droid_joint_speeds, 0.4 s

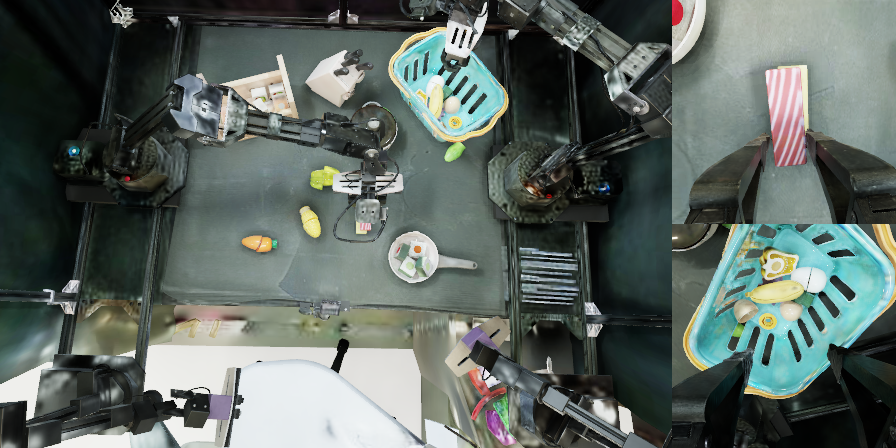R joints -43 -8 12 1 86 -25, 208 -235 217, 0 0 -100, 95 -30 0, 57. L joints -1 42 -24 -21 70 94, -78 -69 36, -34 -3 -94, -3 100 -2, 25. Camera -317 -1 994, 20 0 -98, 4 -100 1

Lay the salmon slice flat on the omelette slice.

[0.00, 0.00, 0.00, 0.00, 0.00, 0.00, 0.00, 0.00, 0.00, -0.02, 0.02, 0.03, -0.02, 0.33]
